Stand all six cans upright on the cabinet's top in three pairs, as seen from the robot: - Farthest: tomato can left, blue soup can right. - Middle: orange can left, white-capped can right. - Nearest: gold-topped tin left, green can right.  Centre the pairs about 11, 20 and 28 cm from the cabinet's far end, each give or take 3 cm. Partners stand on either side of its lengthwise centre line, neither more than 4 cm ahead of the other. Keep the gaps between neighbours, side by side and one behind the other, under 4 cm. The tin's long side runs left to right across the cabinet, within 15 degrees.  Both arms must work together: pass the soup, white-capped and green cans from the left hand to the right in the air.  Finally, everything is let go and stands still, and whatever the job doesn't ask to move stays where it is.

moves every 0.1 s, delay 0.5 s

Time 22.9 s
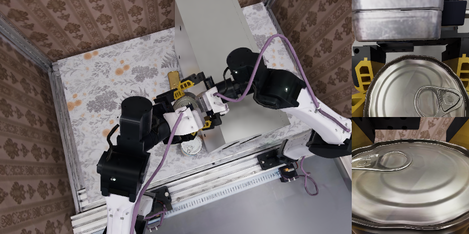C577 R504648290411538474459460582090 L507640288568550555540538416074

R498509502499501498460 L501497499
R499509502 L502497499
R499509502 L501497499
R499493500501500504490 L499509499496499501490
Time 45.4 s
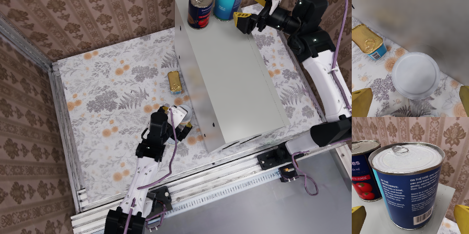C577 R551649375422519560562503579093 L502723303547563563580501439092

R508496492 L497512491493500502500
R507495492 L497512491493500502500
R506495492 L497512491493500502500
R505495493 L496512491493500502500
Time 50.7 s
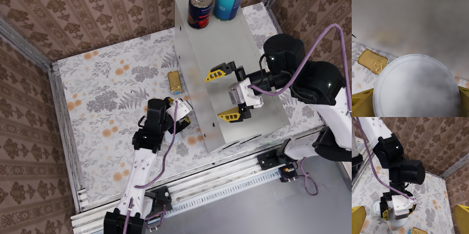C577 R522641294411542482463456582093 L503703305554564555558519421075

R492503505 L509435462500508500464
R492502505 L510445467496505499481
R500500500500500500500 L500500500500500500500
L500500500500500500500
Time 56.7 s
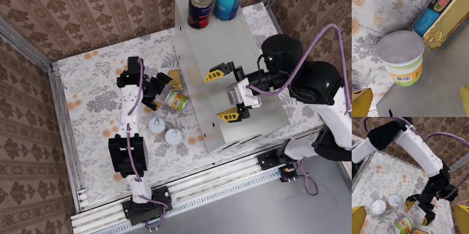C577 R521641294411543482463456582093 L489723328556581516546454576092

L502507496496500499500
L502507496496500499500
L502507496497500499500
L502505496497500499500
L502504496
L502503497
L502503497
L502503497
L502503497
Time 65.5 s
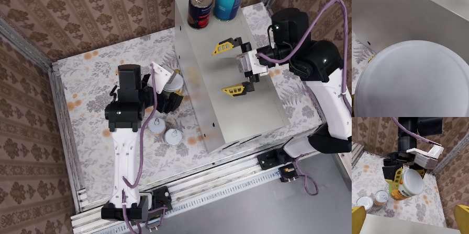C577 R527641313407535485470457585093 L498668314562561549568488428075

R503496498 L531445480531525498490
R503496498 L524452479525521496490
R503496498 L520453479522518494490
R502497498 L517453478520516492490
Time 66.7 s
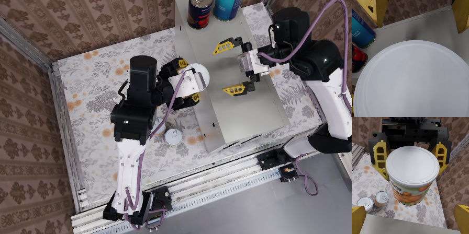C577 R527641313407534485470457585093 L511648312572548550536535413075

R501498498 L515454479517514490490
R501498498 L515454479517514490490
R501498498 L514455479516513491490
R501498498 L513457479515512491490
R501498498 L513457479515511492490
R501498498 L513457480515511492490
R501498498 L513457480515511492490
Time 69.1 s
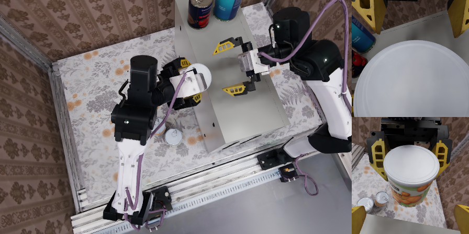C577 R527641313407534484470457585093 L512646311574546549534537413075

R501498499 L511461480513510492490
R501498499 L511461480513510492490
R501499499 L511461480513510492490
L511462481513510492490
L509465482512509493490
L507473485509508494490
L506483490505507495490
L506490493503506496490
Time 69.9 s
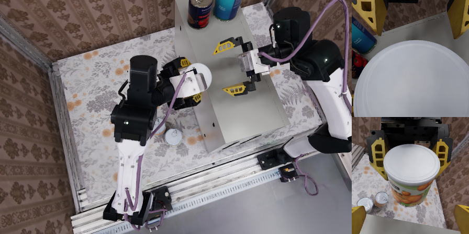C577 R527640313407534484470457585093 L513645311575545549534537414075

L505492495502505497490
L504492495502504497490
L504493495502504497490
L504493495502504497490
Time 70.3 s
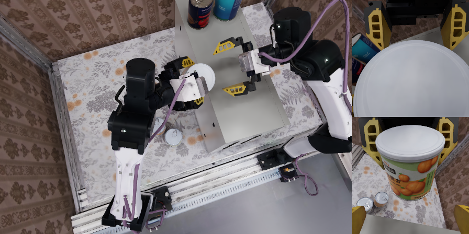C577 R527640313407533485470457585093 L514638308579538549532543416075

L504493495502504498490
L504493495502504498490
L504493495502504498490
L504494495502504498490
L504495495501504498490
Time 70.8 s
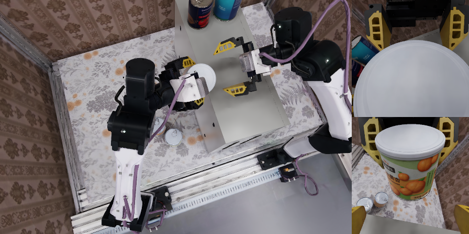C577 R527640313407533485470457585093 L514638308579537549532543416075

L504495495501504498490
L504495495501504498490
L504495495501504498490
L504495495501504498490
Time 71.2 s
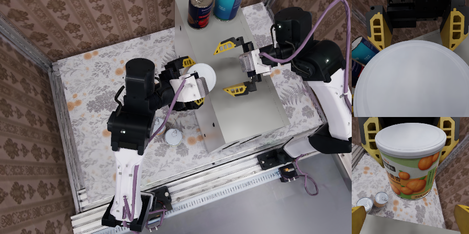C577 R527640313407533485470457585093 L514637308579537549532544416075

L504495495501504498490
L503497497501503498490
L502499498
hold
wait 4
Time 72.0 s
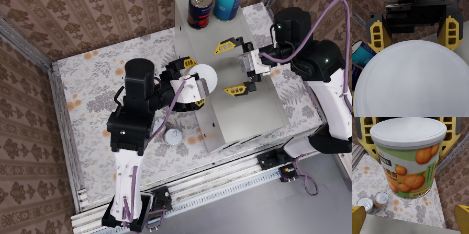C577 R527640313407534485470457585093 L515636307581535547530544415075

hold
L500502501
L500502501
L500502501
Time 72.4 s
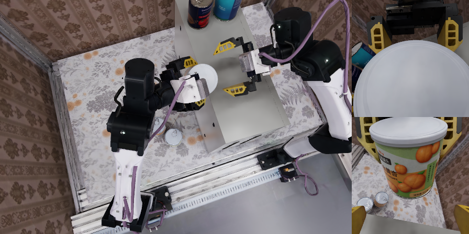C577 R527640313407534485470457585093 L515636307581534547530545416075

L500502501
L500502501
hold
hold
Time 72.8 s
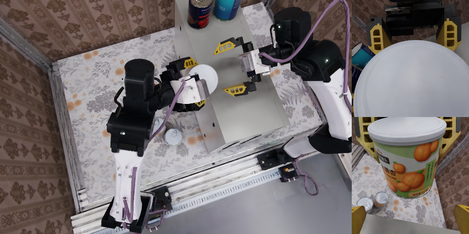C577 R527640313407534485470457585093 L515636306582534547530545416075

R492498501501503499500
R485496503502506499500
R474496502504506499500
R464496499505506499500
R461503501504505498500
R461511505501505498500
R466515509499506497500
R471514509499505498500
R477513508499504498500
R480514508499504497500
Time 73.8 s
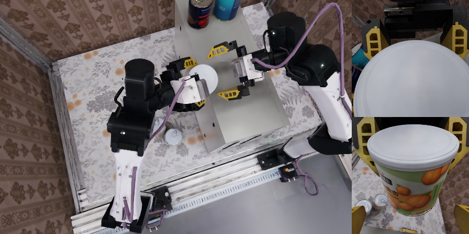C577 R520639308407535485469454583093 L515636306582534547530545416075

R484512509499504497493
R486511509499504497493
R488510509499504498460
R488509509499504498460
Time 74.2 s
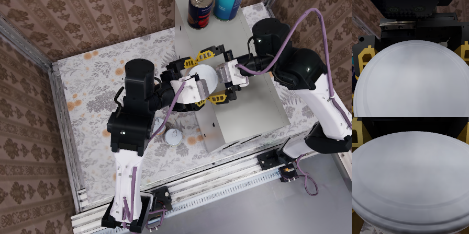C577 R514641307408535485469454583093 L515636306582534547530545416075

R489510506498502498460 L499500502
R489510506498502498460 L499500502
R489510506498502498460 L499500502
R489510506498502498490 L499500502
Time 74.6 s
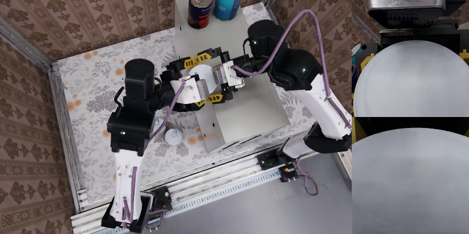C577 R513642308408536487470453583075 L515636306582534546529544415075

R489510506498502498490 L499500502
R490497504501501502490 L498511503495498502490
R491483501504500507490 L497522505490497503490
R492483501504500507490 L498521503490498503519
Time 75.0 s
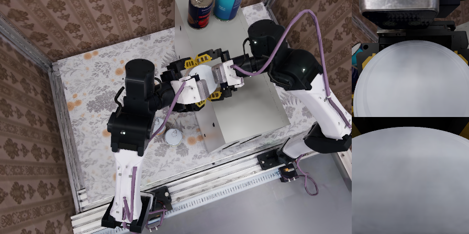C577 R512642308408536487470453583075 L515636306582534546529544415075

R494482501504500507490 L500520502491500502519
R494482501504500507490 L492522494489501502517
R498479500505500507490 L484525487486502502500
R501474499506500509490 L468524479486502501500
R501471498506500510490 L452523472485501500500
R510465504505504512490 L448529472478492502500
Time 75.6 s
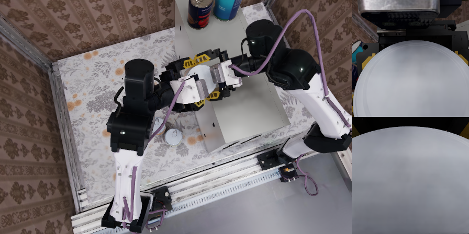C577 R511644308408536486470455584075 L515637306581535547530544415091

R518459511504508514490 L453536472472486504500
R532456528499518515490 L466551472464476504500
R546446542496526518490 L472565472459467505500
R560441556494535520490 L477579469457457505500
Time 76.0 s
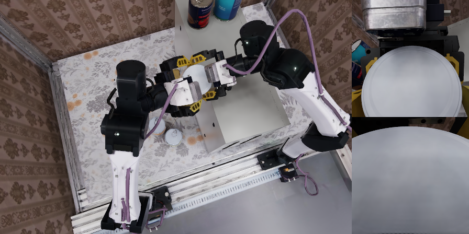C577 R510645309408538487470456585075 L506637304581535547530544415092

R566440563493539521490 L479583471459451506500
R566448564493540520490 L483585474464447506500
R563457565493540519490 L482582479469443507500
R557466558495537517490 L482581483476441507500
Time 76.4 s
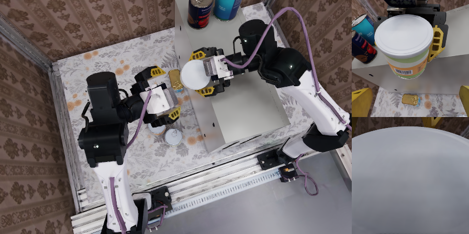C577 R513649318407538496482466592075 L495644298572545553544529415092

R551469552498535516490 L482578486482440507500
R542469539503530514490 L483575488490441506500
R535466530507526514490 L484570491497443505500
R523466515512517512490 L485566494505446503500
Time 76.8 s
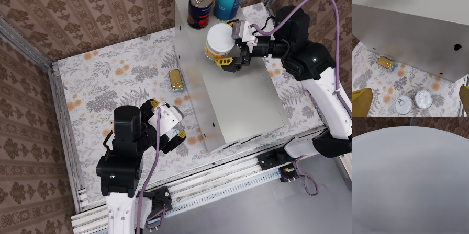C577 R533647342410533530526483595075 L496666284549566556572505431092

R515465505516510511490 L487562497511449501500
R510463498518505510490 L488557500518456499500
R508465496518503509490 L490552503523462496500
R509475497513503506490 L488546510525470496500
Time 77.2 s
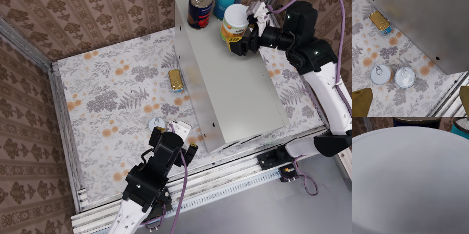C577 R544657358423538552556500583075 L501690274524578558593499463092

R509486498508503503490 L487540515525477497500
R510496499502503500490 L484531521518485503500
R510507498497503498490 L482524523511492509500
R510505497496503497519 L480515520506494512500
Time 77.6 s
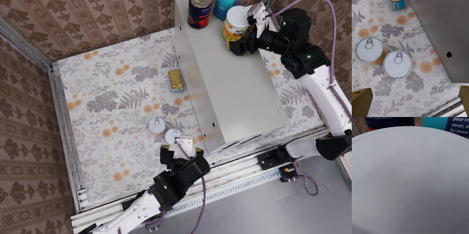C577 R546661360426535557561501579075 L505712269507573568600496495092

R509503496495503496519 L475514515503494515500
R509503496495503496517 L476514506500495516500
R509499497497503497500 L476515501499495517500
R512491492499500498500 L477514499498496517500
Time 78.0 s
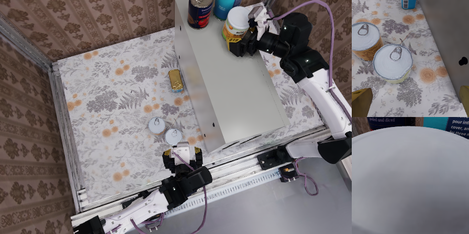C577 R546661360425532558561499579075 L506724272504562578599486506092

R515487485500498498500 L476514498498496517500
R525481476499498498500 L476514498498496517500
R536476466499498498500 L476514498498495516500
R538472466 L476514498498495516500
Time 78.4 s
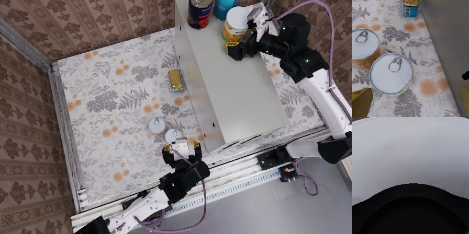C577 R546664359426535557561501579092 L505725276503559581598485508092

R534469468503498500500 L476514498498495516500
R524471476504498500500 L476514498498495516500
R518473483506498500500 L476513498498495516500
R511476486506498500500 L476514498498495516500
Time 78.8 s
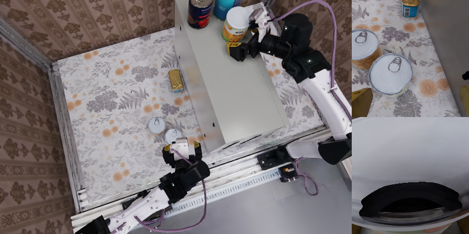C577 R551663357426538556562503579092 L505725276502559581599485508092

R508477487506498500500 L477511498498496515500
R506477486506498500500 L477509498499496514500
R506477486506498500500 L478509498499496514500
R506476487506498500500 L478509498499496514500
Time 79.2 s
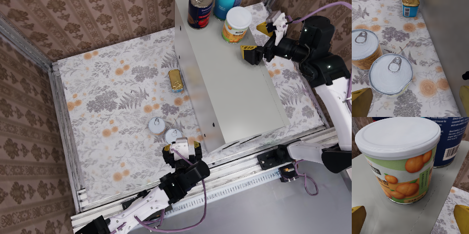C577 R559660353427538557563504578092 L505725276502559581599486508092

R506476487506498500500 L479508498499496514500
R506476487507498500500 L479508498499496514500
R506476487507498500500 L479508498499496514500
R506477487507498500500 L479508498499496514500
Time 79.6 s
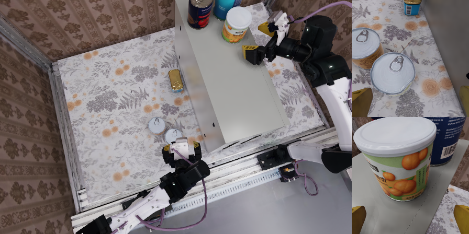C577 R559660353427539557563505578092 L505726276501560580599487508092

R506476487506498500500 L479508498499496514500
R506476487506498501500 L480507497499496513500
R506476487507498501500 L483506497499497510500
R506477487507498500500 L487505497499498508500
R506477487507498500500 L490504497499499506500
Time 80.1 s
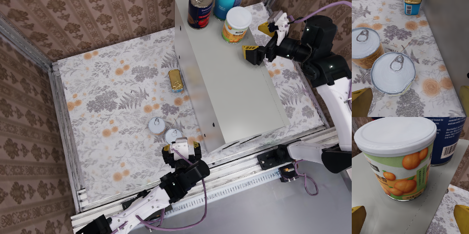C577 R559660353427539557563504578092 L504726276500560580599488509092

R506477488506498500500 L491503498498499505500
R506477488506498500500 L492503497498499505500
R506477488506498500500 L493503497498499504500
R506477488506498500500 L494503497499500504500
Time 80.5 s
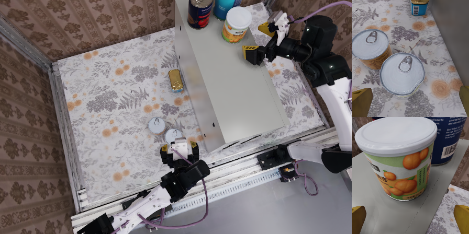C577 R559660352427539557563504578092 L501727276494559581599494511092

R506477488507498501500 L494503498499500504500
R505480489506498501500 L494503498499499504500
R505484491505499500500 L495502498499499503500
R504487493504499500500 L495501498499499503500
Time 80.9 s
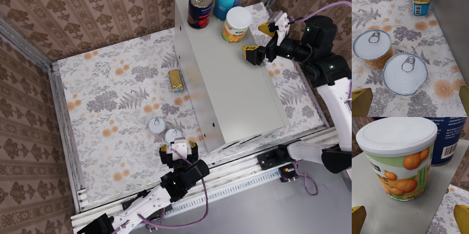C577 R559660352427539557563504578092 L501727276493559580599496511092

R504488494504499500500 L495501498499499503500
R504488494504499500500 L495501498499499503500
R504488494504499500500 L495501498499499503500
R499487485504495499500 L499502503501500500500
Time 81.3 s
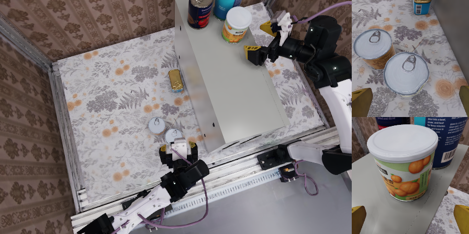C577 R560657351427537557562503578092 L500728276493559580599497511092

R494487476505490498500 L504503508504501497500
R487481459508481497500 L504511514505501498500
R481476446510473496500 L504516520505502498500
R471473434514465494500 L503516523505502498500
R466473428515460494500 L505514524504502497500
R461477425517459493500 L509510522503504495500
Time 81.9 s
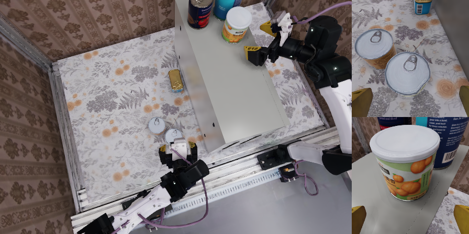C577 R559656350426537555560502580092 L500728276492559580599498512092

R460481427518459493500 L511509520502504494500
R456490434517462492500 L510507516502504494500
R455497442516464491500 L510507514501504494500
R456503452514469491500 L509505510500504495500
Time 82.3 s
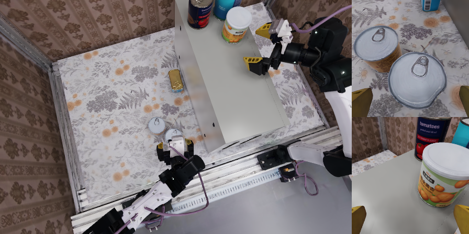C577 R551648335414535537535489593092 L496736281486557581599503515092

R458505460514473493500 L508504507500504495500
R464510473510481494500 L509502504500504495492
R468513484507488495500 L509502503500503495492
R478513494503495496500 L509501502500503496460
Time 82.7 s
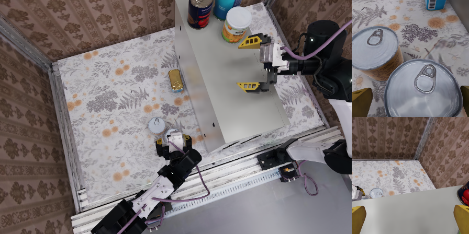C577 R536639313406534507495467594092 L495740285485557581599503515092

R484513499501499496500 L509501502500503496460
R491509501 L508501502500503496460
R494508502 L508501502500503496460
R495508504 L507502501499503497460
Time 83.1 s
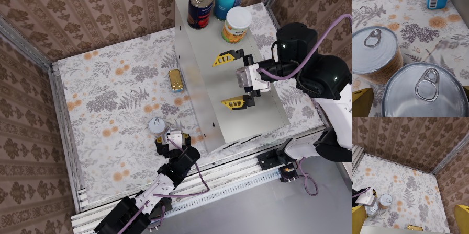C577 R523638302408537487470456585092 L495741286486557581599503515085

R495508504 L506503500499503497490
R495507504 L507488503501502497490
R495507504 L508473505503501496490
R495507504 L508463504502503497490
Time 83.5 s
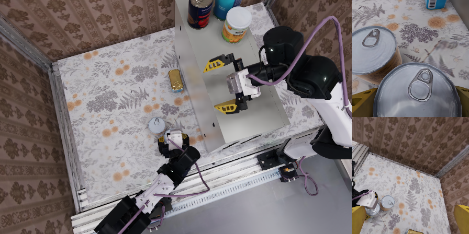C577 R520640300409539485467456584092 L495741286486557581599503515073

R495507504 L510453505503504496490
R495507504 L518450506503512498490
R495507503 L523454504501520501490
R496506503 L531446499499533505490
R497505503 L537433497498543508490
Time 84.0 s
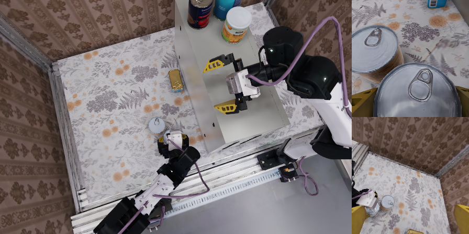C577 R520640300409539485468456584092 L494739285485559580599505515073

R498504503 L542410498502550506490
R498504502 L544396498506555504490
R498504502 L542393496510557503490
R498504502 L540395493512559502490
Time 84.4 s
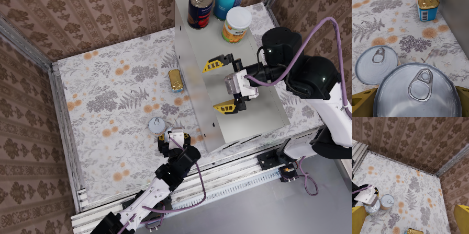C577 R520641300409540486468456584092 L497728285494560580600509501073

R498504502 L534396490516560502490
R498504502 L530395489518561501490
R498503502 L523397491521558501490
R498502502 L518398491522555501490
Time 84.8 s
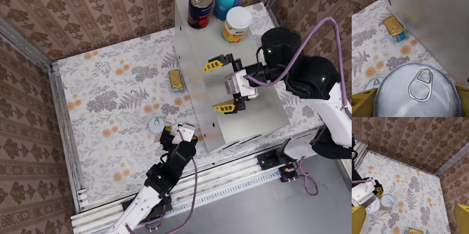C577 R520641300409540486468456584092 L505702287523560576591515460073

L514406492521545500490
L512415492519537499490
L513432490515528497490
L512445491511520496490
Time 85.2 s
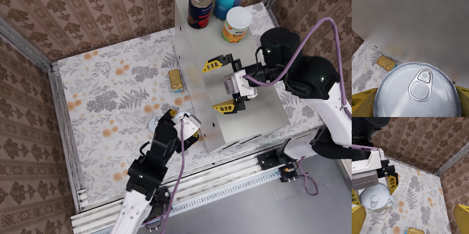C577 R520641301410540486468456584092 L506674291551556565564525428073

L513457491509515495490
L512462492509512494490
L511469491509510494490
L511473491508509494490
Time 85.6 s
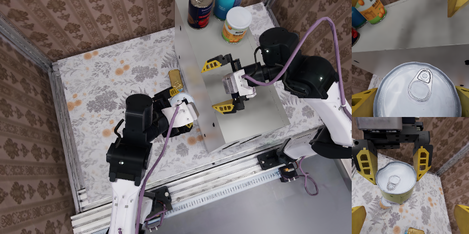C577 R519642301410540486468456584092 L505650296566550556541539417073

L511475490508509494490
L511474491508509493490
L511474492509509493490
L512474492509509493490
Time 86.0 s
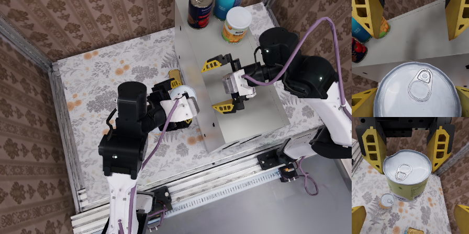C577 R519642301410540486468456584092 L505645297568550553536541416073

L512473493509509493490
L512473493509509493490
L512473492509509493490
L512474492510509493490
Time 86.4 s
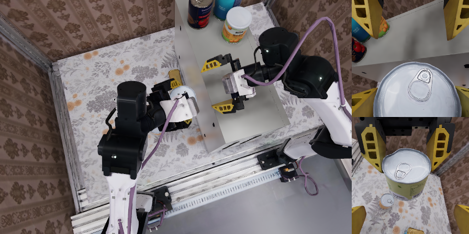C577 R519642301410540486468456584092 L505645296568551553536540415073

L512473492510509493490
L512473492510509493490
L512473492510509493490
L512473492510509493490
L512473492510509493490
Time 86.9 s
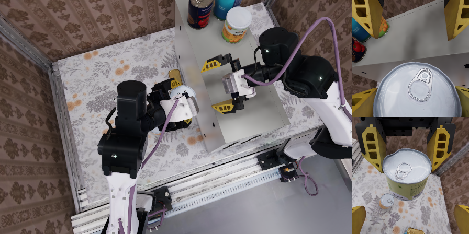C577 R519642301410540486468456584092 L505645297568551553536540415073

L511474492509508493490
L509477494509507494490
L507482495507505495490
L505486496506504496490
L505487496505504497490
L505488496505504497490
L504488496504503497490
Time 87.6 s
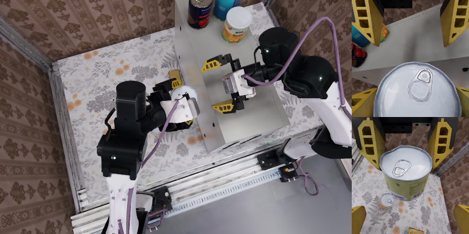C577 R519642301410540486468456584092 L506642296572547551534541415073

L504489496504503497490
L504489496504503497490
L504489496504503497490
L504489496504503497490
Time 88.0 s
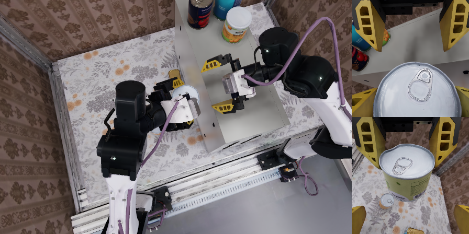C577 R519642301410540486468456584092 L507641296572546551533542416073

R492503500498500501500 L504489496504503497490
R484505500497500502500 L504490496504503497490
R473510497496499503500 L503491497503502498490
R464511494496498504500 L501494497502501499490
R464512494497499503500 L500495497
R467511495498500502500 L500497497
R474507496 L500498498
